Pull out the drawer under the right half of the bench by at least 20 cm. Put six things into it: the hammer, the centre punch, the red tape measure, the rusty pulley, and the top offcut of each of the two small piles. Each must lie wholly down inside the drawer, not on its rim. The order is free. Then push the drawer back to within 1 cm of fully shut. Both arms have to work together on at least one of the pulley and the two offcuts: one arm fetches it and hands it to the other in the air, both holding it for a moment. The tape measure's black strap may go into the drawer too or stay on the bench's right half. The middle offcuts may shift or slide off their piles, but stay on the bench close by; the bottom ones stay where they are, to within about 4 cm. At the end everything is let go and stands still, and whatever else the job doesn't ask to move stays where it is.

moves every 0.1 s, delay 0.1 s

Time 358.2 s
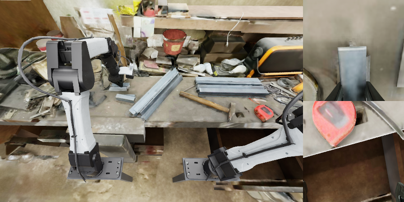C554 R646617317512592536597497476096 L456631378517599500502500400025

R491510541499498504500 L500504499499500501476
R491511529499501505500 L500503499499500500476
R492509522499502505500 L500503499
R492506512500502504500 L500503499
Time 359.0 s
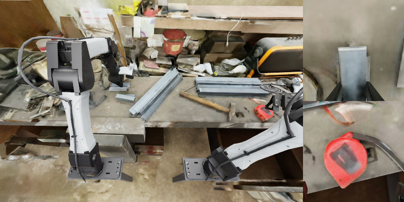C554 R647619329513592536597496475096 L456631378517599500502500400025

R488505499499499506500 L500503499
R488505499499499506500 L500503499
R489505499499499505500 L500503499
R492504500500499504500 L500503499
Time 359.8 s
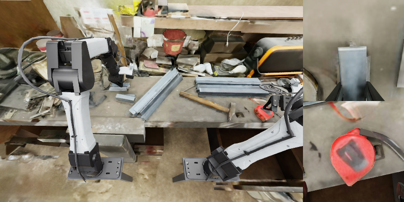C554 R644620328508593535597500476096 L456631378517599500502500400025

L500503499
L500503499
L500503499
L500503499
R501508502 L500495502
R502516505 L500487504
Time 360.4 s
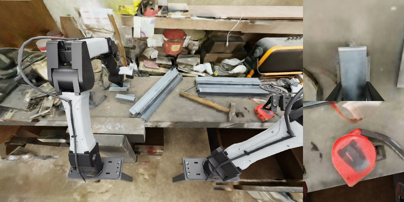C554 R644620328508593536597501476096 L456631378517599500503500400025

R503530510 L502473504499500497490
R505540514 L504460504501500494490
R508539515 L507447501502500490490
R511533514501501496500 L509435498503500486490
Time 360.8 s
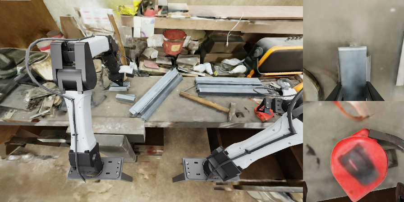C554 R642632331504594534597504477096 L457628379519598496503496400025

R512521512502501495500 L510438495503500485490
R511515509501501495500 L508445492502500486490
R509508506501501496495 L504457492502500489490
R507504503500501497495 L503463495504500492490
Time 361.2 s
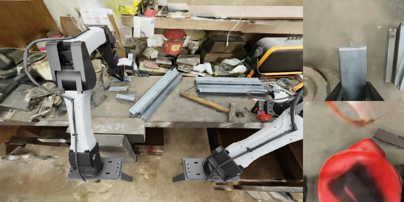C554 R644638335505593536597503477094 L460619378529596495503494400025

R506501500500502497500 L502468498505500494490
R505501499 L501470500506500495490
R505501499 L500470500506500496490
R504501499 L500470501506500496490
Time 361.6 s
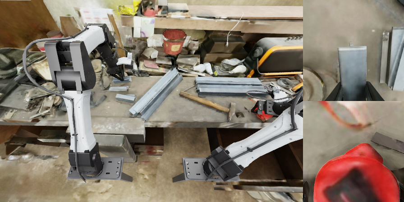C554 R644638335506593536597502477091 L460618377531595493503492400025

R503500499499501498493 L499471502507500497490
R502500499499500499493 L500474502507500498490
R501500499 L500480501505501499490
L501490500
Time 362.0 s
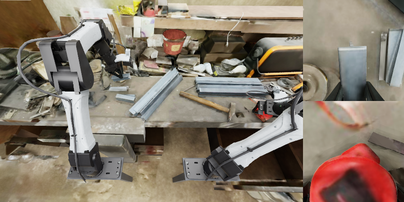C554 R645638335508593536597501476085 L460611377533594498503497400025

hold
L500506499
R500500500500500500467 L500506500
R500500500500500500467 L500506500
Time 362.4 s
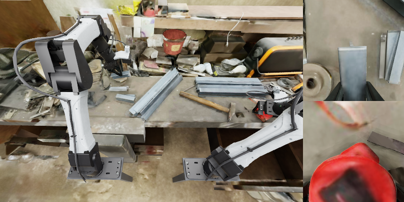C554 R645638335508593535597501476077 L460610378534594500502499400025

R500500500500500500475 L500506500
R500500500500500500475 L500506500
R500500500500500500475 L500505500
L500505500
L500505500
L499505500
L499505500
L499505500
L500505500
L499503500
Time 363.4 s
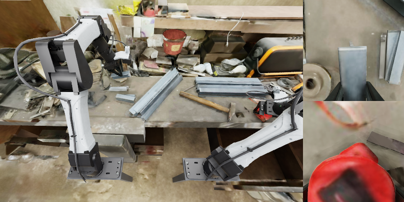C554 R645638335508593535597501476077 L460610378534594499502498400025

hold
hold
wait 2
R500495493 L508498496
R500490486 L516496493
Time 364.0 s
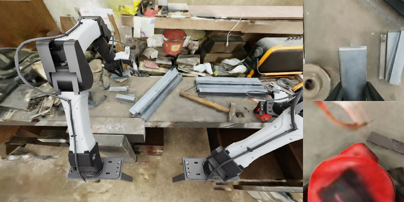C554 R645638335508593535597501476077 L460611377534594498502497400025

R503478476 L531492488499498500490
R505465468 L546483485500497499490
R519452458501504498490 L561478480497491497490
R534441457503507495490 L569475477493485495490
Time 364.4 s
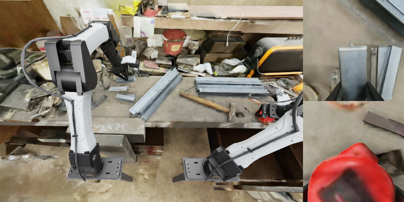C554 R646636326505595532596504474077 L472614372533594490501489401025

R553449461505516491490 L574477475488479492490
R563464462506524489490 L578481473483474490490
R566481463506530490490 L579483472480471489490
R572492463506534490490 L581486471477470488490
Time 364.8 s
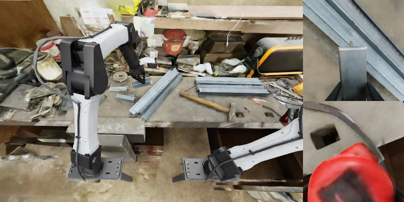C554 R666626311521592532587498450077 L499612362540590482520472406025

R579498463506537489490 L582488471475470487490
R583498461506539488490 L583490472474470487490
R585496460505540487490 L584492473473470487490
R588494460505540486490 L586494475472470487490
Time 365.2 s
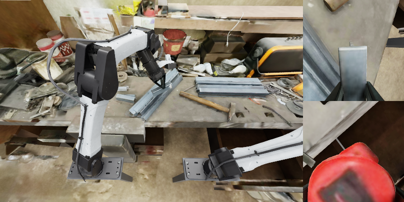C554 R684631301534591525566496425077 L521611353551582474537452421025

R581507463504536488490 L586495476473471486490
R574522466504533491490 L586494478473471486490
R555542474503524496490 L579492482476474486490
R540556482502516499490 L575486487479476486490
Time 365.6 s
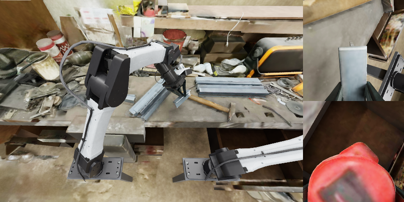C554 R706645291544589513538495408077 L547614341564570469553430451025

R526560489502510501490 L564483493484480486490
R523558493501506501490 L556483496486483487490
R522547495501504497490 L538485501491489489490
R522538495501503495490 L525486505495493491490
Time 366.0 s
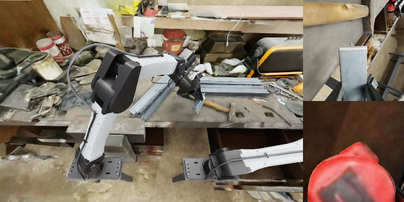C554 R708668290536592512534498406077 L560614337572563471555423468025

R519528495501503493490 L514487506498496493490
R521521496501503492490 L510488505500498493490
R515514496501502493490 L509489504501500494490
R510510496501502496490 L508489503502501494490
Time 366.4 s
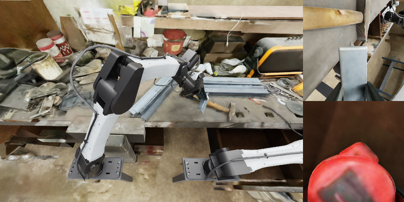C554 R706682290534593511534499406077 L562613338574561472555421473025

R505505496501502498490 L507489503502501494490
R500504496501502500490 L506490503502501495490
R502501496 L504493502502501497490
R503499496 L502495501
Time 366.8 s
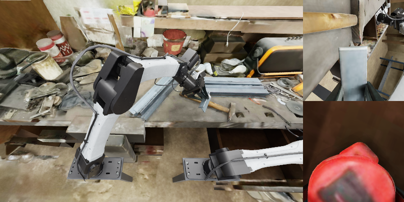C554 R706684290533594511534499406077 L563612338576558472551419472025

R503499496501502499520 L501496501
R503499496501502499520 L501496502
R503499496501502499516 L501496501
R503499497 L501497501
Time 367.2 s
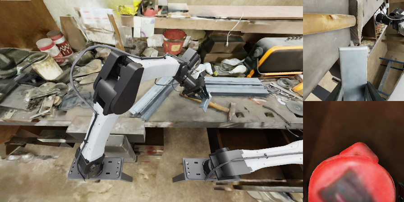C554 R706684290533594511533500406095 L564611339577558472551419471025

R503499497
R502499499
L499502500
L499502500
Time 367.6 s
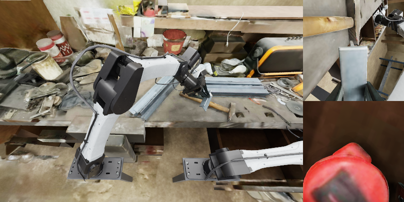C554 R706684289534593511532500405095 L564610339577558472550419470025

L499502499
L499502499
L499502500
hold
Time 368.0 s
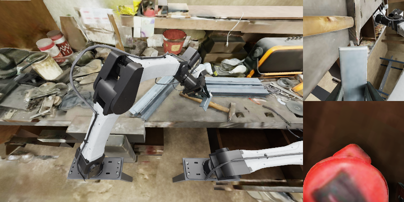C554 R706684289534593511532500405095 L564610339577558472550419470025

hold
R500489501500500499500
R500479500500500497500
R501459500500500495500
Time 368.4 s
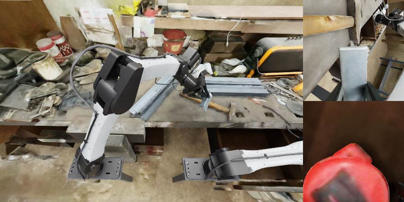C554 R705685289534593511531500405095 L564610339577558472550419470025

R505436500500500492500
R513411501500499487500
R519394501500499483500
R507392503500497484500
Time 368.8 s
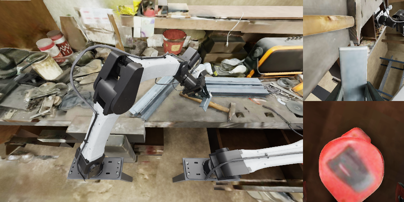C554 R703670289537592512531500405095 L564611339577558472550419470025

R491400504501496487500
R463424507502492494500
R446443511503488499500
R434457515504486503495
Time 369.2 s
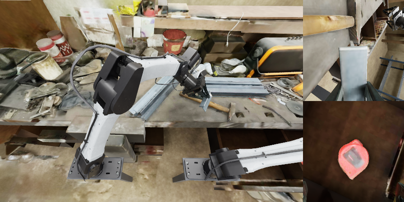C554 R693646289542589515535500406095 L564611339577558472550419470025

R431463517505484504495
R428463519506483505494
R425463520506482506500
R423464520506482506500
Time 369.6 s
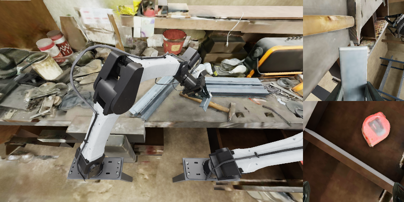C554 R671637292533591525547507412088 L564611339577558472550419470025

R421467520506481507500
R418469520507481509495
R417471519507481510495
R414472518507481511495
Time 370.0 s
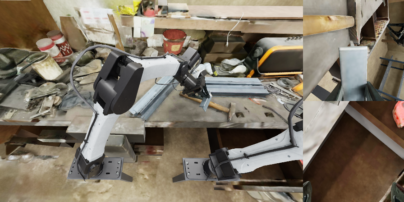C554 R648628297522591535559516421083 L564611339577558472550419470025

R411473518506482511500
R409474517506482512500
R408474516506482512500
R408475515507482513495
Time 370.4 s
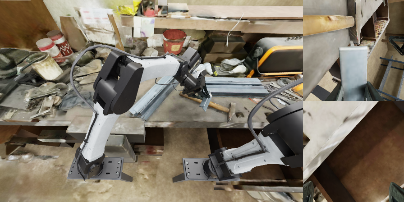C554 R624620302509590542570525433081 L564611339577558472550419470025

R407476514506483514495
R406476513506483514495
R405476512506483515500
R406476514506486516500
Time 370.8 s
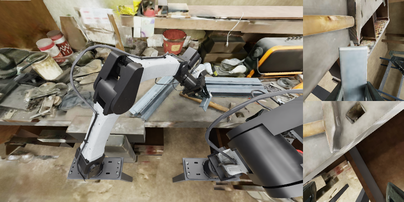C554 R599612307495587548578533448075 L564611339577558472550419470025

R407476516506489517500
R415476526506496519500
R424476533506504520500
R442492538504509519500
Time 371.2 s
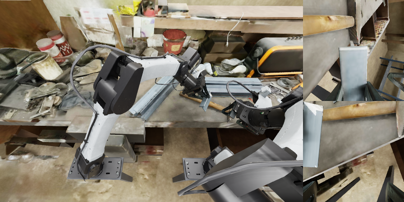C554 R572604315477582552581546464075 L564611339577558472550419470025

R460508541503513516500
R479522538501514511500
R491526536502513505500
R500520532503511500500
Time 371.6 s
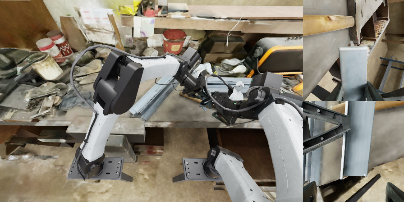C554 R558610324467579552572557460075 L564611339577558472551419470025

R503514527505509498500
R506504520506507497482
R506499513505505497482
R505497508504503497491
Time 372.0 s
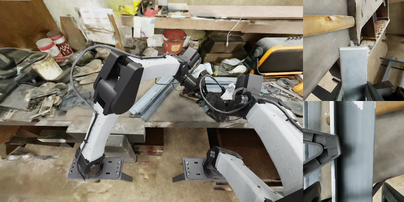C554 R558615330470578555568558456057 L564611339577558472551419470025

R504498504502501497500
R503499502502500497500
R502500501
R502499501501500498484
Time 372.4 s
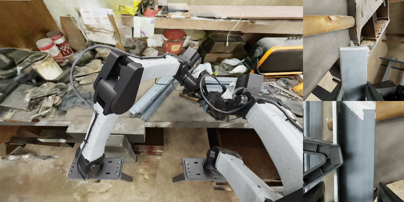C554 R558614331471578556568558455057 L564611339576558472551419470025

R501499501501500498484
R501499500501500499492
hold
hold
